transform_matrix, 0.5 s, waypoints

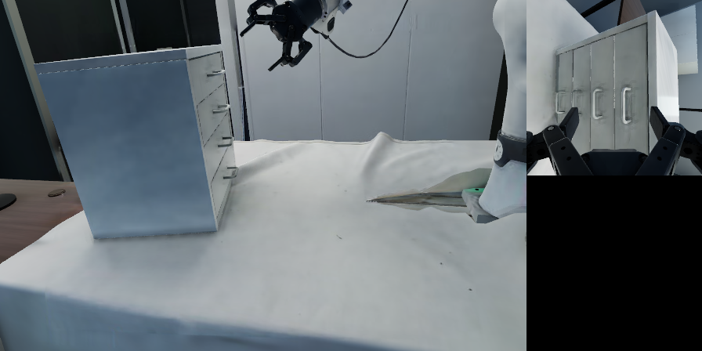R 506 -58 323, 64 55 -54, 57 14 81, 87. Camera 269 656 350, 30 -88 -38, -95 -29 -9
matrix: -0.526 0.565 0.636 0.506 0.821 0.141 0.553 -0.058 0.223 0.813 -0.538 0.323; gripper: 0.087

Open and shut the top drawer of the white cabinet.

matrix: -0.520 0.558 0.646 0.509 0.826 0.138 0.546 -0.060 0.216 0.818 -0.533 0.326; gripper: 0.088
